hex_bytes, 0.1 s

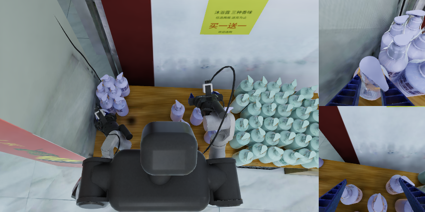R 223 1120 480, -13 60 79, 99 1 15, 103. L -332 1287 417, -51 50 70, 81 0 59, 33. Camera 1474, 0 94 34, 100 0 0

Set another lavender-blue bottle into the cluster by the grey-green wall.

8008008008008008000007F87FB801800800800FFF
